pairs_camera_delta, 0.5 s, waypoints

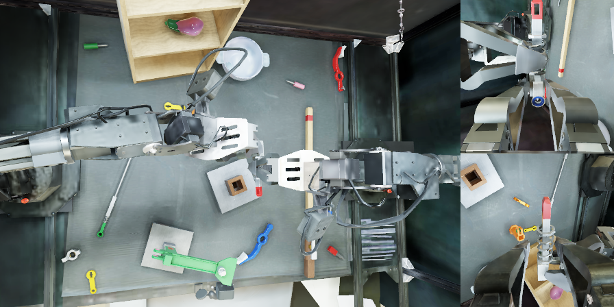R 55 24 577, -69 5 72, -72 -3 -69, 28. L 43 -8 572, 71 5 71, -71 10 70, 18. Camera 850, 26 -7 -96

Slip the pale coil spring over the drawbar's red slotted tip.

R: position x=+31 y=-1 z=-35 rotation rx=-0.3 ry=-0.5 rz=-0.3 grip=+1 | L: position x=+0 y=+0 z=+1 rotation rx=-0.2 ry=+0.0 rz=-0.3 grip=-13
